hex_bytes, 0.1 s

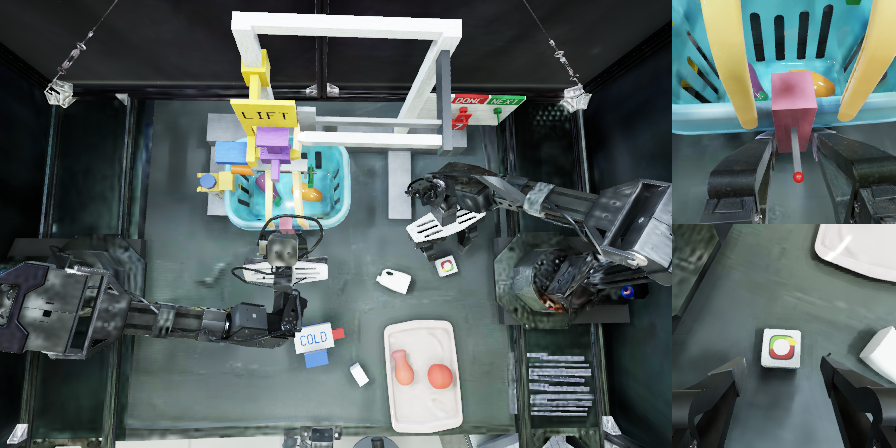R 259 842 59, 20 82 -54, -93 -1 -36, 59. L -67 794 89, 1 56 83, 100 -2 1, 23. Camera 899, 3 99 14, 100 -3 0

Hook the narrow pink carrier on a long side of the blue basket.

80A80C80180A7F27F301A7FF7FA7FF800800800FFF
